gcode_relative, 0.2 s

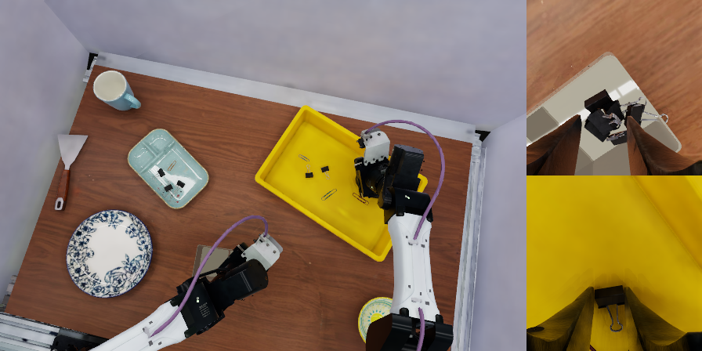R 575 -262 22, 48 28 -83, 50 -86 0, 20. L 289 -9 44, 42 -26 -87, -54 -84 -1, 31. Camera 347 -47 882, 20 5 -98, 21 -98 0

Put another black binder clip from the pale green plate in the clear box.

T1 G91 G1 X-0.2 Y-0.2 Z-0.3 A0.0 B0.0 C0.0 S0.0
T2 G91 G1 X-2.8 Y3.7 Z11.8 A0.0 B0.0 C0.0 S37.7
